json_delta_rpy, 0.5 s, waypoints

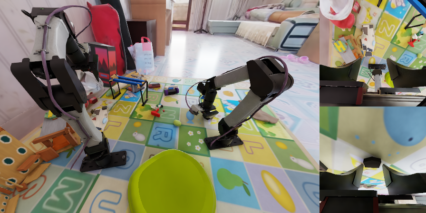R 199 -318 18, 0 0 -100, 97 24 0, 63. L 270 356 300, 45 2 -89, 3 -100 -1, 87. Camera -300 100 550, 76 -14 -63, -17 -98 0

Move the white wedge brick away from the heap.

{"right": {"position": {"x": 22.9, "y": 45.4, "z": 63.0}, "rotation": {"roll": 1.3, "pitch": 0.9, "yaw": 5.9}, "grip": 0.67}, "left": {"position": {"x": -0.1, "y": -0.1, "z": 0.1}}}
